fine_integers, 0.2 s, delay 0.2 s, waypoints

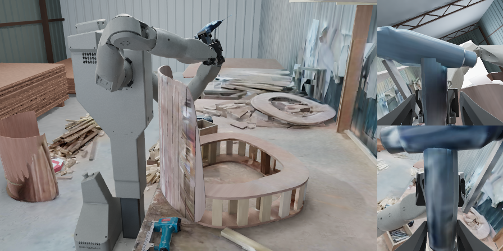R 470 -16 666, -1 100 3, 92 -1 38, 31. L 455 46 693, -24 -83 50, -91 1 -42, 49. Camera 560 -1745 881, -11 93 -34, 99 12 0
47042,-1615,66559,-9757,-14663,-15058,3083,45539,4640,69280,4592,-11001,16046,4927

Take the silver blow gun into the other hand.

47071,-1661,66562,-9753,-14642,-15070,0,44953,2760,70480,4645,-11038,16138,4974
